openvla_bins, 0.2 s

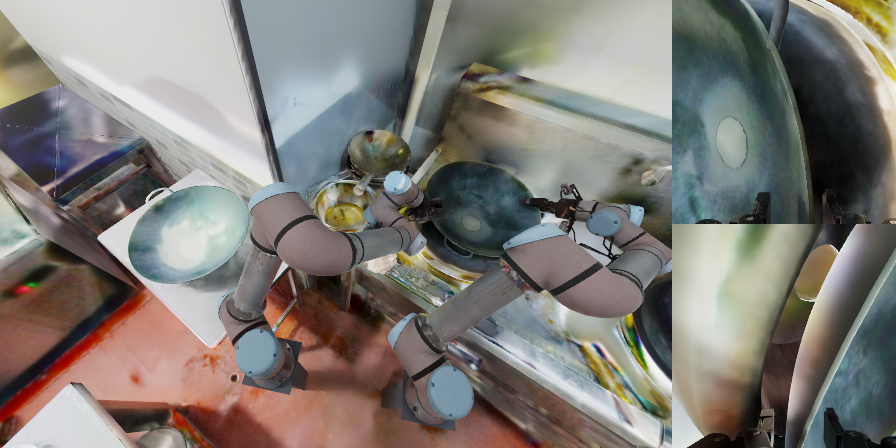R 766 -86 1095, -55 -22 81, -78 -23 -59, 38. L 378 -42 1066, 62 28 73, -76 42 49, 38. Camera 1027, 0 -56 -83

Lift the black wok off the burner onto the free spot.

127 128 129 128 128 128 111 130 129 129 128 128 128 112
